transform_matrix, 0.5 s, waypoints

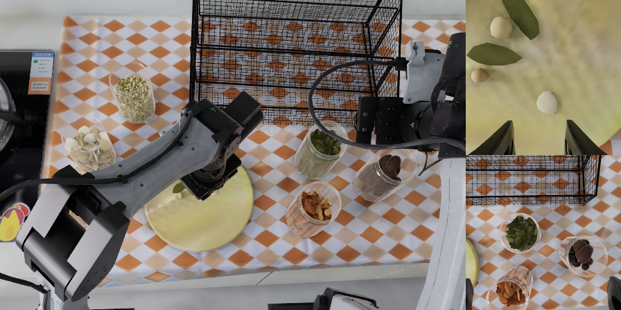R 277 -281 305, 47 -1 -88, -4 -100 0, 97. L 260 -13 69, -2 0 -100, 65 -76 -2, 37. Camera -2 6 878, 37 -8 -93, -3 -100 7
right matrix: 0.884 -0.040 0.466 0.277 -0.037 -0.999 -0.014 -0.281 0.466 -0.005 -0.885 0.305; gripper: 0.097
left matrix: 0.762 0.647 -0.020 0.260 0.648 -0.762 0.005 -0.013 -0.012 -0.016 -1.000 0.069; gripper: 0.037

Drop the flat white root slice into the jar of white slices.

right matrix: 0.885 -0.040 0.464 0.277 -0.037 -0.999 -0.016 -0.282 0.465 -0.003 -0.885 0.304; gripper: 0.098
left matrix: 0.763 0.647 -0.015 0.261 0.647 -0.763 0.001 -0.019 -0.011 -0.010 -1.000 0.039
